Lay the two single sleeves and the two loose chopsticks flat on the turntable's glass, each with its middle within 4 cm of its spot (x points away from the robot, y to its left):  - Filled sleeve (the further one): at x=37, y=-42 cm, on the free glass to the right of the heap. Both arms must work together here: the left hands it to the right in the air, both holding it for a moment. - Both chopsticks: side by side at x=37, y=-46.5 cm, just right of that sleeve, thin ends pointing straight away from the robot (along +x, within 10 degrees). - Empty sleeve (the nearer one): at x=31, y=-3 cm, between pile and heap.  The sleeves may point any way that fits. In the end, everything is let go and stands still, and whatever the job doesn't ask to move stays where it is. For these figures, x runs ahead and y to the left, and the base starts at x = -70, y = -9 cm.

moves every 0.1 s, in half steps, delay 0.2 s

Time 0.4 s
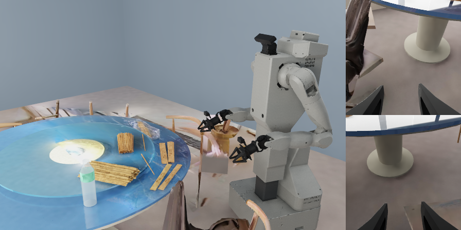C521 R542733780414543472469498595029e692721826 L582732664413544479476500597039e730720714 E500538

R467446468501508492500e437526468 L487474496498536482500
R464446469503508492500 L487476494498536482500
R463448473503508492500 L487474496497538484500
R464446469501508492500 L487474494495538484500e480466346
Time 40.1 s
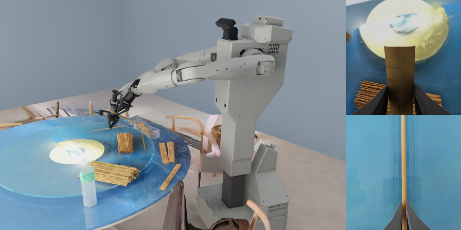C521 R389720754472596491465499594005e490633816 L412674698437573474461499592030e525605643 E500538

R496502492 L500494500
R494502492 L500494500
R494498492 L500494500
R496498492 L500494500
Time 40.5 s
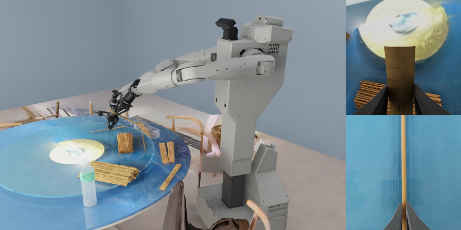C521 R389722754472596491465499594005e490634815 L412674698437573474461499592030e525605643 E500538

R496498492
R497496491 L500496500
R497496491
R499496491 L500496500
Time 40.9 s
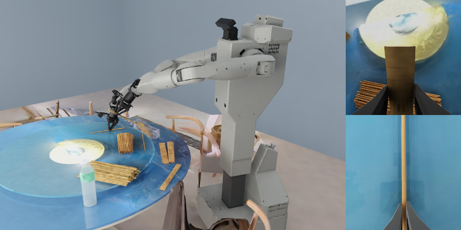C521 R388724754471595491465499594005e490635814 L412674698437573474461499592030e525605643 E500538

R500494494 L500496500
R502494494 L500494500
R500492494 L500496500
R500492494
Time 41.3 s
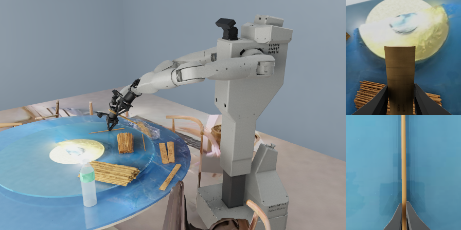C521 R388725754471595490465499594005e490635813 L412674698437573474461499592030e525605643 E500538

R502492494 L500496500
R502492494 L502496501
R501492496 L500496500
R501492496 L502496501
R499494497 L502496501
R498494499 L500496500
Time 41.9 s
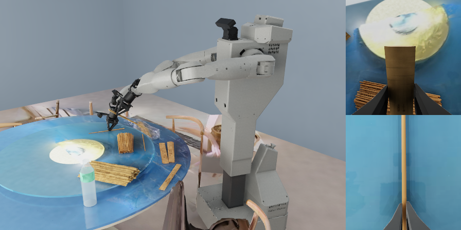C521 R388725754471595490465499594005e490635813 L412674698437573474461499592030e525605643 E500538

R498494499 L501496498
R498494499 L500496500
R498494499 L500496500
R498496499
R500496500 L500496500
R500496500 L500494500
R498494499 L500496500
R498496499 L502496501
R499496502 L502496501
R500496500 L500496500
R500496500 L501496498
R499496502 L501496498
R499496502 L500496500
R499496502 L500496500
R500496500 L500496500
R500496500 L500496500
R500496500 L500494500
R500496500500500500518 L500496500
R500496500500500500518
